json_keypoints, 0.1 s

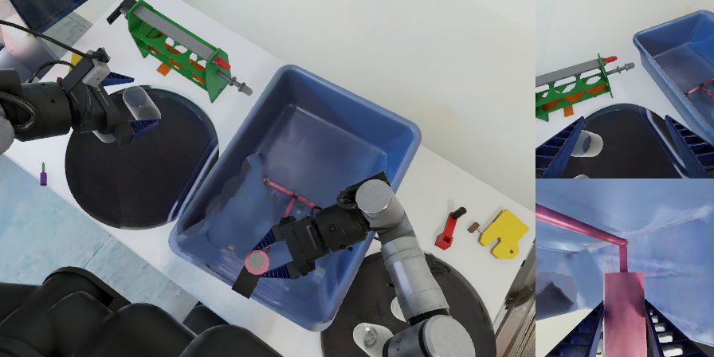R 222 66 96, -73 49 -48, -56 -83 -1, 49. L 341 426 254, 75 -29 -59, -36 -93 -1, 103. Camera 190 22 935, 23 16 -96, 57 -82 0
{"right": {"points": [308.5, 7.2, 154.1, 240.8, 94.8, 96.3, 202.2, 37.1, 95.7]}, "left": {"points": [251.3, 460.4, 325.4, 319.0, 368.2, 253.8, 364.0, 483.1, 254.7]}}

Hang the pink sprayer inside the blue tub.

{"right": {"points": [308.5, 7.1, 154.0, 246.9, 103.8, 96.4, 196.1, 27.9, 95.5]}}
